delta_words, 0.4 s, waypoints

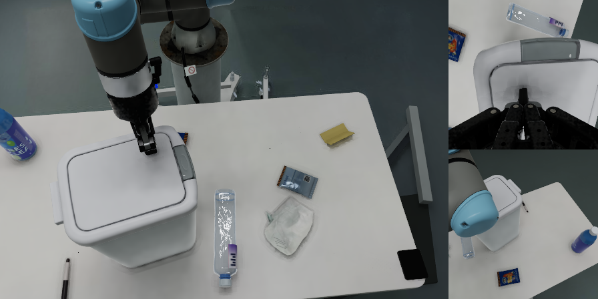R -133 632 332, 5 98 -18, 30 -18 -94, 0. Camera 979, 1 89 46, 100 -1 0

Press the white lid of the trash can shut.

R down 7 tipaway 0
